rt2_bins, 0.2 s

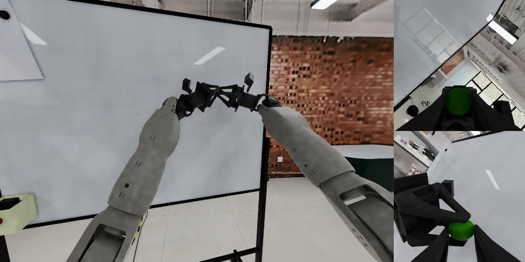R 767 -36 1395, 11 94 31, 74 -29 60, 30. L 765 -22 1398, 57 -75 34, -66 -17 73, 30. Base. Camera 135 59 1333, 99 0 -16, 0 -100 0

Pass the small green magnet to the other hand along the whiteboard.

0 128 128 128 128 128 128 81 128 128 128 128 128 128 188 128 128 128
